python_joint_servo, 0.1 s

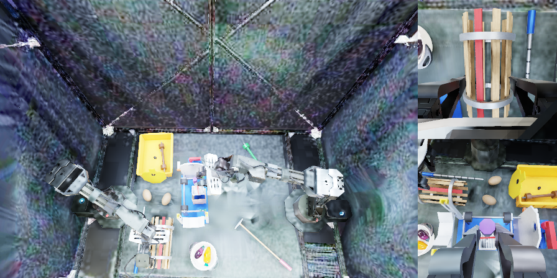R joints -9 7 -19 9 65 165, 47 56 323, -5 60 -80, 100 10 1, 16. L joints -29 -15 30 -7 68 63, -157 224 150, -16 -2 -99, 1 100 -2, 61. Camera -225 -6 1236, 45 2 -89, 2 -100 -1
right.servo_j([-0.157, 0.126, -0.329, 0.154, 1.133, 2.882])
right.gripper.move(0.016)
left.servo_j([-0.514, -0.254, 0.530, -0.129, 1.188, 1.101])
left.gripper.move(0.061)

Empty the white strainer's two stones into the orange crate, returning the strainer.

right.servo_j([-0.158, 0.133, -0.279, 0.151, 1.096, 2.880])
right.gripper.move(0.000)
left.gripper.move(0.062)
